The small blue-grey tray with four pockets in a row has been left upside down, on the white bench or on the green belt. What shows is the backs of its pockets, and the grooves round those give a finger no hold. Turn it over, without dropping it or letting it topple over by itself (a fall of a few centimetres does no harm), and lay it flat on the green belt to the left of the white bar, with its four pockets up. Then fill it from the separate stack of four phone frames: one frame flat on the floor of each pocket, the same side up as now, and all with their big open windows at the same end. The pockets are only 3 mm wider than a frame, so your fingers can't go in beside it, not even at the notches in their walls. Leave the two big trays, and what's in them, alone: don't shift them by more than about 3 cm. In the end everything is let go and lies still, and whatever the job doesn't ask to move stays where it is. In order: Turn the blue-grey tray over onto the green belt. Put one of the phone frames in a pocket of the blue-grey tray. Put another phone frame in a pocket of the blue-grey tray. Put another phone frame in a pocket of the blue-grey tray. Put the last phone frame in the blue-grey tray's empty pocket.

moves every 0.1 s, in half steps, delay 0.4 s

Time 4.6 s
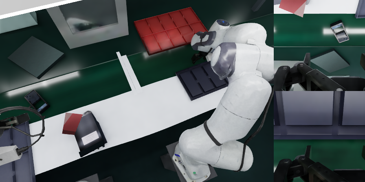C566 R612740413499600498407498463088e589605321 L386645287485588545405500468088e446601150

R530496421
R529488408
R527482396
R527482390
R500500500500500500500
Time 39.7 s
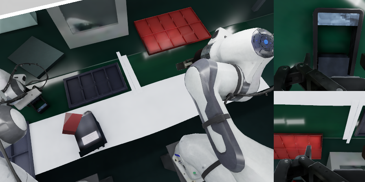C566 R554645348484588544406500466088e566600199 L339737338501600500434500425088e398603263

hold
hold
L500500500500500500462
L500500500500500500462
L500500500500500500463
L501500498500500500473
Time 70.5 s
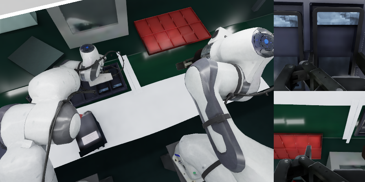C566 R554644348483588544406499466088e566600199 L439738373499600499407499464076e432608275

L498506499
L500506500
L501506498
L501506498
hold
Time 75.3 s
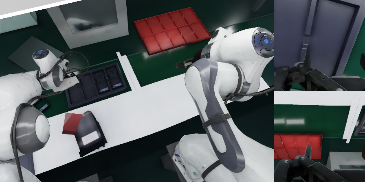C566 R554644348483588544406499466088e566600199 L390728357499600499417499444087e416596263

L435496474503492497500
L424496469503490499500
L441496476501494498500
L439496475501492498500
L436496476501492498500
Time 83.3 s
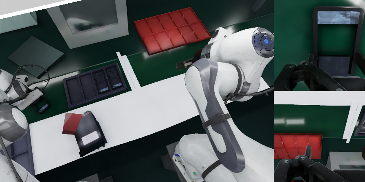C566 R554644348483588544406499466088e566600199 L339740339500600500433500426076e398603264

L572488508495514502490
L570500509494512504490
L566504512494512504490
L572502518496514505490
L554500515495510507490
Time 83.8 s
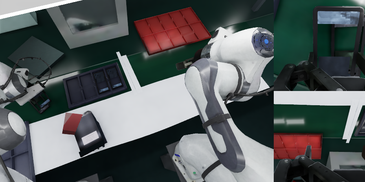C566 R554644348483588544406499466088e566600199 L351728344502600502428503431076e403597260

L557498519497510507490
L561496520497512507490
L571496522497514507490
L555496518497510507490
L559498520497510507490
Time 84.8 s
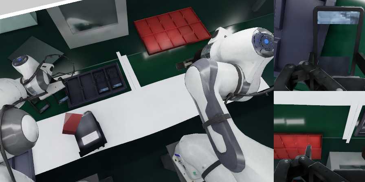C566 R554644348483588544406499466088e566600199 L380728351504600501417504444076e412595261

L569498526499512508490
L554498522499508508490
L555498524499510508490
L558500528499510508490
L563500530499512508490
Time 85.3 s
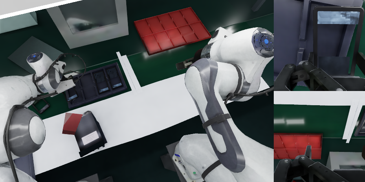C566 R554644348483588544406499466088e566600199 L394728356504600500413503451076e416595262

L553500530499510508490
L542508530499508508490
L528516531499504508490
L520522530499504508490
L516526530499502508490
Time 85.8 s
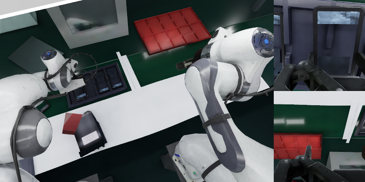C566 R554644348483588544406499466088e566600199 L409728358504600500409503459076e420595263

L511528532499502508490
L509528532499502508490
L506528533499500508490
L504526532499500508490
L504524532499500508490
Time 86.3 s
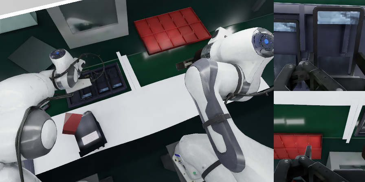C566 R554644348483588544406499466088e566600199 L416729359504600500407503463076e422595264

L504524532499500508490
L501520529500500506490
L496518526500500506490
L492516525500498506490
L490516526499498508490
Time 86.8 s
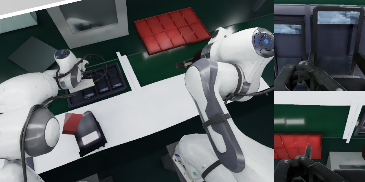C566 R554644348483588544406499466088e566600199 L419731361503600500407503464076e423597265

L490514526499498508490
L490516524499498508490
L492514520500498506490
L494510515
L494504509
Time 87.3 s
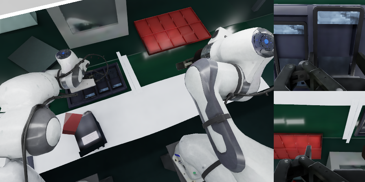C566 R554644348483588544406499466088e566600199 L419732362502600500407502465076e423598267

L495498502
L497494497
L499494493
L500494494
L500494494
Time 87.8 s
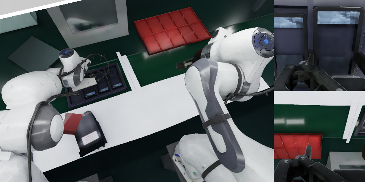C566 R554644348483588544406499466088e566600199 L418734365500600500407500464076e423600269

L500494494
L500494496
L500494496
L500494496
L501496496
L501498496
L502500494
L502500494
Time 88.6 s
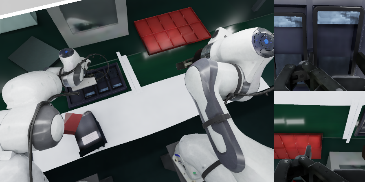C566 R554644348483588544406499466088e566600199 L418734365500600500407500464076e424600269

L500502494
L500500496
hold
hold
hold
hold
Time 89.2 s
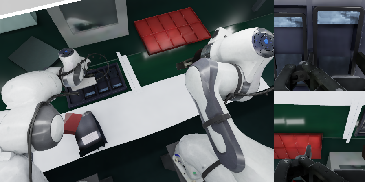C566 R554644348483588544406499466088e566600199 L418734364500600499407500464076e424600268

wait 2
L498510506
L496518509
L495522513
L493528517
L494532519
L495536524
L494536526
L495532528
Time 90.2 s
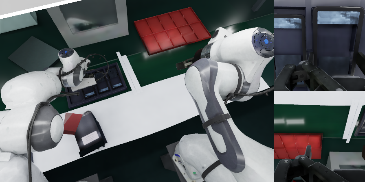C566 R554644348483588544406499466088e566600199 L418734363500600499407500464076e424600268

L495526528
L495520528
L496518526
L497516524
L497516523
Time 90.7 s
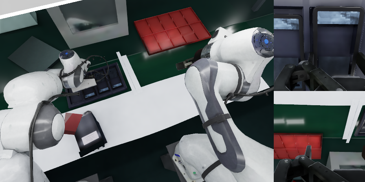C566 R554644348483588544406499466088e566600199 L417737363500600499407499463076e423601270

L498512516
L499508508
L498506499
hold
L500498496
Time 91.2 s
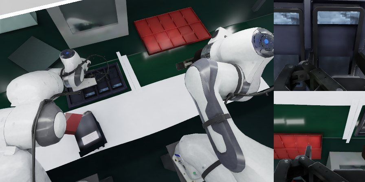C566 R554644348483588544406499466088e566600199 L417739367500600500407500463076e423603272

L500498496
L501498496
L501498496
L501498496
L501498496
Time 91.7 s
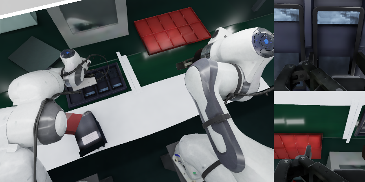C566 R554644348483588544406499466088e566600199 L417739367500600500407500464076e423604272

L502498494
L502498494
L502498494
L501498496500500500514
L501498496500500500512
L501498496500500500512
L501498496500500500507
L501496498
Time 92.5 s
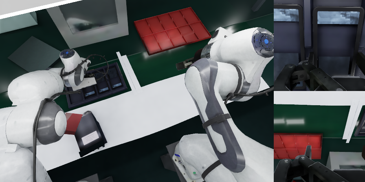C566 R554644348483588544406499466088e566600199 L416739367500600500407500464076e423604272

L500496500
L500496500
L500496500
L500496500
L500496500
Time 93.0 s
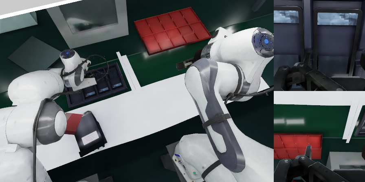C566 R554644348483588544406499466088e566600199 L417739367500600500407500464087e423604272

L500496500
L487456495
L472414489500496500500
L447418476498492499500
L424438463498488499500
L413468454496484499500
L434494460496488499500
L437504464496488499500
L437506468497486497500
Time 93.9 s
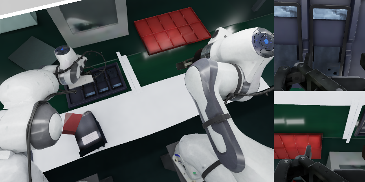C566 R554644348483588544406499466088e566600199 L411729366500600501408500461087e421600268

L427502468499484497500
L443500477501488496500
L439498475501486496500
L437498475501486496500
L427498473501484496500
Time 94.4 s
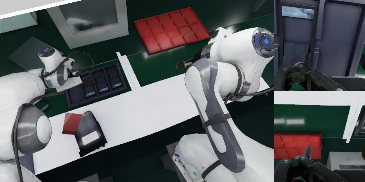C566 R554644348483588544406499466088e566600199 L395728359499600499412498453087e417596264

L444498479501488496500
L440498478502486494500
L436498476502486494500
L426498474501484496500
L441498480501486496500
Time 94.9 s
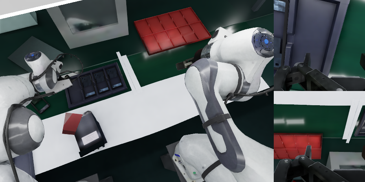C566 R554644348483588544406499466088e566600199 L381728353498600499416498446087e413595262

L439498480501486496500
L437498479503486497500
L425498476503484497500
L440500482501488496500
L437502481501486496500
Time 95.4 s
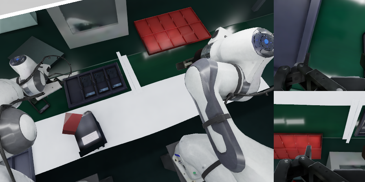C566 R554644348483588544406499466088e566600199 L367728347499600499421498439087e408595260

L433504484501484496500
L429504484501484496500
L439506490501486496500
L449518499501490496500
L459528505501492496500
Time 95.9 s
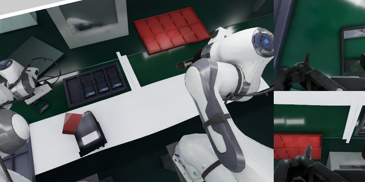C566 R554644348483588544406499466088e566600199 L355728342499600499426498433087e405595259

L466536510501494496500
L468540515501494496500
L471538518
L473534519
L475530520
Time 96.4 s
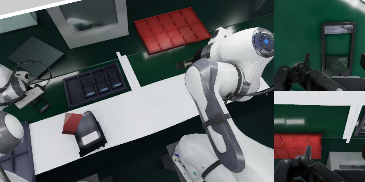C566 R554644348483588544406499466088e566600199 L346729336499600499431498428087e402596258

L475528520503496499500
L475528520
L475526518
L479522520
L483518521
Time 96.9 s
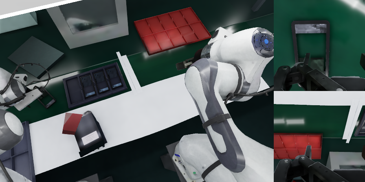C566 R554644348483588544406499466088e566600199 L343733335500600498432499427087e400598259

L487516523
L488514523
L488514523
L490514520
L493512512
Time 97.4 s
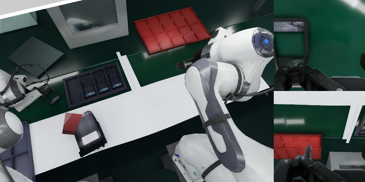C566 R554644348483588544406499466088e566600199 L341734335499600499432498426087e399599260

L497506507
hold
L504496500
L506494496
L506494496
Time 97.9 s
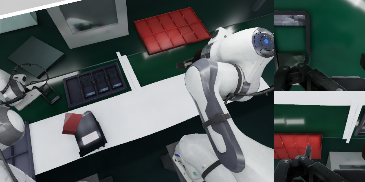C566 R554644348483588544406499466088e566600199 L339736338500600500433500426087e398601262

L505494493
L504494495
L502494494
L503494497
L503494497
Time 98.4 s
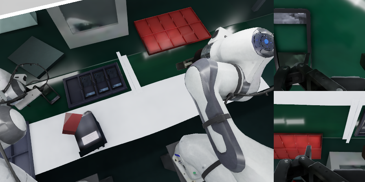C566 R554644348483588544406499466088e566600199 L339737338500600500433500426087e398602263

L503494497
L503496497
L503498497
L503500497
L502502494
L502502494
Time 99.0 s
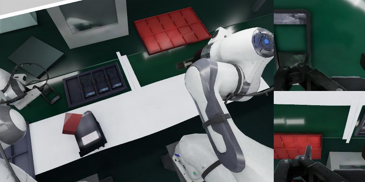C566 R554644348483588544406499466088e566600199 L339736338500600500433500426087e398602263

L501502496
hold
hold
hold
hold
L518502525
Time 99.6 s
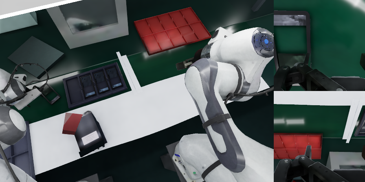C566 R554644348483588544406499466088e566600199 L340736338500600499433500426087e398602263

L537504547
L552506569502498501500
L545506566
L537512564
L524520557
L517526554498496499500
L514528551
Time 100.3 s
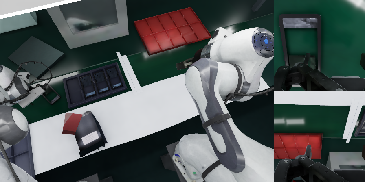C566 R554644348483588544406499466088e566600199 L347735343501600500432500426087e400602264

L511528548
L506526539
L499528530
L495530522
L494534519
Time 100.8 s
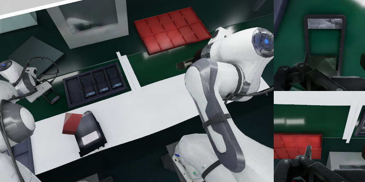C566 R554644348483588544406499466088e566600199 L352736350501600501433501426087e402603266

L494536519
L494538519
L494532521
L493526523
L493522523
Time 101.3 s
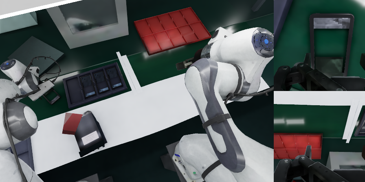C566 R554644348483588544406499466088e566600199 L353738351501600500433500426087e402605268

L493518523
L493518523
L493518523
L494518519
L495514513
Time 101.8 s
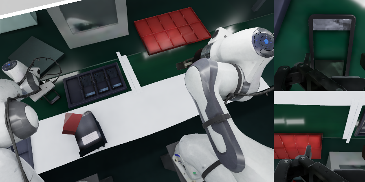C566 R554644348483588544406499466088e566600199 L353740351501600499433500426087e402607269

L495508507
hold
L498496499
L500494496
L500494496
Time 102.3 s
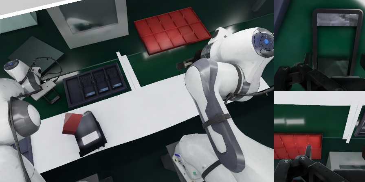C566 R554644348483588544406499466088e566600199 L353743354501600500434500425087e402609271

L500496494
L500496494
L502496494
L504496495
L504496495
L504496495
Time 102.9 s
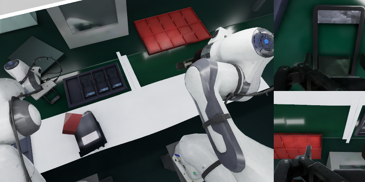C566 R554644348483588544406499466088e566600199 L352743354500600500434500425087e401610271

L504496495500500500462
L504496495500500500462
L504496495500500500463
L505500493500500500473
L502502494500500500473
L501500498500500500473
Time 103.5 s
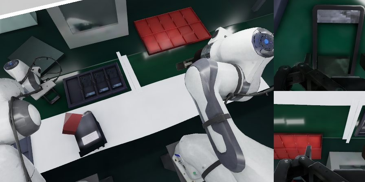C566 R554644348483588544406499466088e566600199 L352743355500600500434500425076e401610271

hold
hold
hold
hold
L501460503
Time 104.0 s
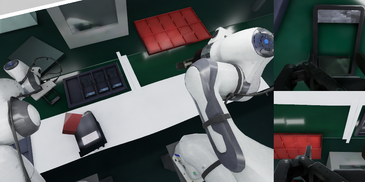C566 R554644348483588544406499466088e566600199 L353743354501600500434500425076e402608270

L504420501
L530410501500508500490
L558414495497516501490
L562442491496520500490
L574472489495526502490
L578492488494532504490
L575504490493532506490
L578504495495534507490
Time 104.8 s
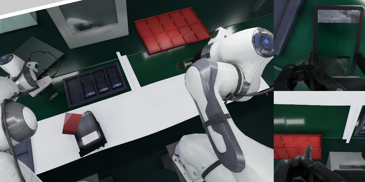C566 R554644348483588544406499466088e566600199 L358729356502600502431503427076e404602266

L581502498498534506490
L574498500500534506490
L572498499500536506490
L565500498500536506490
L559500498500532506490
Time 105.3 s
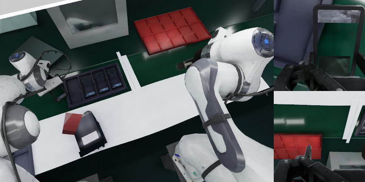C566 R554644348483588544406499466088e566600199 L375729356503600500420503440076e410598264

L539500499500526506490
L527508498499520508490
L517512500499516508490
L513516501500514506490
L512516503500512506490
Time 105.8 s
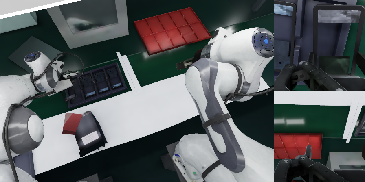C566 R554644348483588544406499466088e566600199 L390729356504600500411503454076e414596263

L509516504500512506490
L507518505500512506490
L506518507500512506490
L505520509500510506490
L501518509500510506490
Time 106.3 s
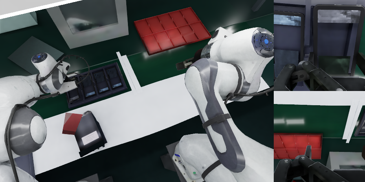C566 R554644348483588544406499466088e566600199 L395731355503600500409503459076e415595263

L496516509500508506490
L494514510500508506490
L491514511500508506490
L491514511500508506490
L491514511500508506490
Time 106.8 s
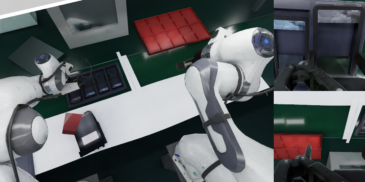C566 R554644348483588544406499466088e566600199 L397732355503600500408503461076e416596263

L492512510500506504490
L494510510
L492506510
L493500508
L495498507
L497498503
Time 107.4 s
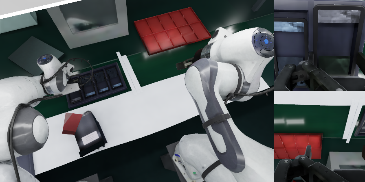C566 R554644348483588544406499466088e566600199 L397734355501600500407501464076e416596264

hold
hold
hold
hold
hold
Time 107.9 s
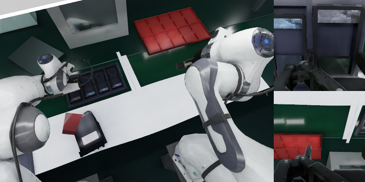C566 R554644348483588544406499466088e566600199 L396734356500600500407500464076e416597265

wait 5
L499508504
L497514507
L496520509
L497522514
L496524516
L495522517
L495522517
L494516515
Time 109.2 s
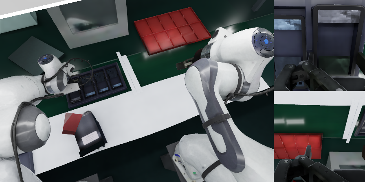C566 R554644348483588544406499466088e566600199 L396736356500600499407500464076e416598266

L495512513
L496506511
L496502509
L499502508
L499502508
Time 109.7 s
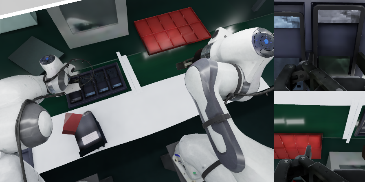C566 R554644348483588544406499466088e566600199 L396739357501600498407500464076e415600268

L500502506
L499502504
hold
hold
hold
